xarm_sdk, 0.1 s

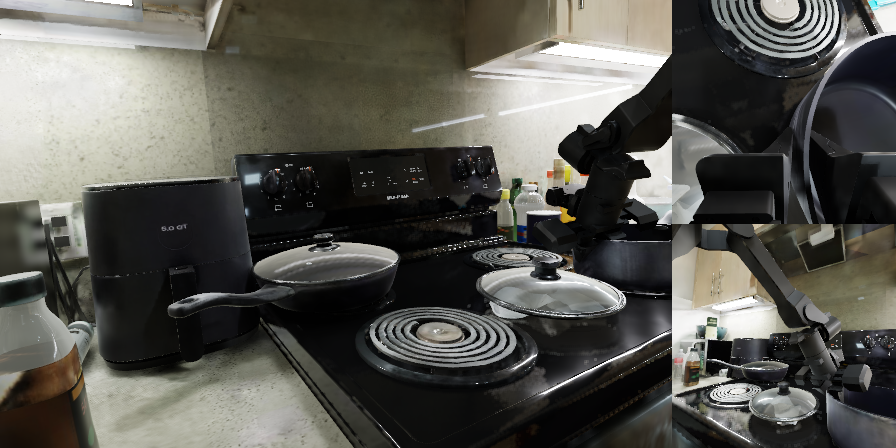R 361 -265 42, 36 -37 -86, -49 -86 16, 7. Camera 81 463 219, 82 -56 -13, -57 -82 -7
arm.set_servo_cartesian([361.2, -265.4, 42.1, 169.2, -29.5, -24.3])
arm.set_gripper_position(70)

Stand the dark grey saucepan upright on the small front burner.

arm.set_servo_cartesian([360.7, -265.1, 41.9, 168.7, -29.1, -24.1])
arm.set_gripper_position(318)
